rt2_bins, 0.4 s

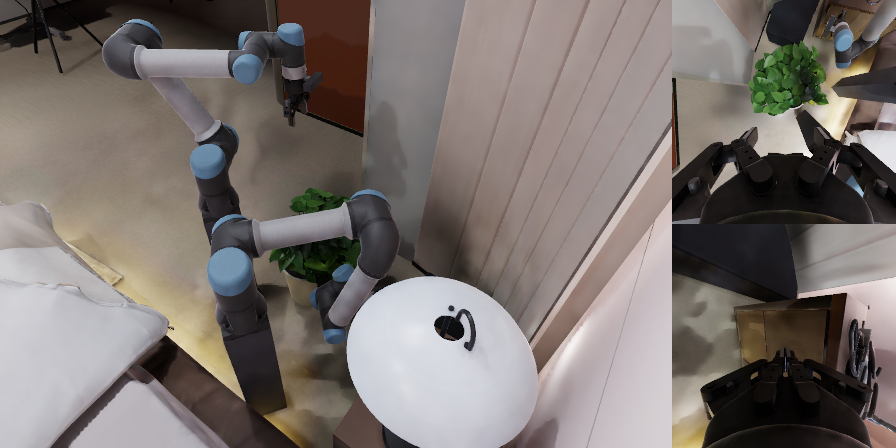R 477 -317 279, 42 -60 -69, 40 -56 73, 1. L 328 252 862, 1 -2 -100, -66 -75 1, 85. Camera 45 -1008 1660, 22 66 -72, 95 -32 0

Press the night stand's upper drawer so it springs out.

0 132 122 128 128 128 128 255 128 128 128 128 128 128 0
